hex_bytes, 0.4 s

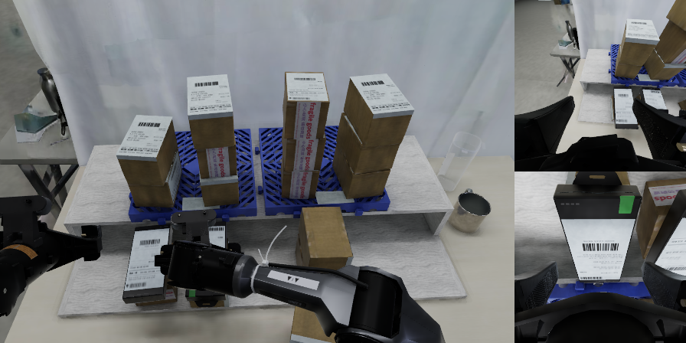R -109 659 412, -4 82 57, -100 -2 -4, 99. L -323 517 365, -7 62 78, 100 0 8, 98. Camera 828, 0 71 71, 100 0 0

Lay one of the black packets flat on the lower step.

80380080680080080000B800800800800800800000
